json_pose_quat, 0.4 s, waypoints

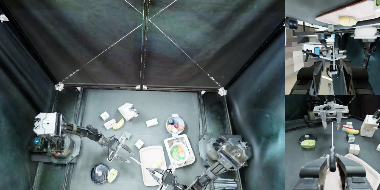R -138 -62 138, 48 81 -34, 86 -51 0, 12. L -75 52 146, -49 -85 -18, 87 -50 1, 34. Camera -226 18 1241, 44 -2 -90, 2 -100 3
{"right": {"position": [-0.138, -0.062, 0.138], "rotation": [0.283, -0.711, -0.406, -0.499], "gripper": 0.012}, "left": {"position": [-0.075, 0.052, 0.146], "rotation": [0.323, 0.666, 0.382, -0.553], "gripper": 0.034}}

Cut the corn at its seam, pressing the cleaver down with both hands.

{"right": {"position": [-0.152, -0.106, 0.133], "rotation": [0.266, -0.730, -0.395, -0.490], "gripper": 0.000}, "left": {"position": [-0.087, 0.046, 0.150], "rotation": [0.281, 0.680, 0.460, -0.496], "gripper": 0.054}}
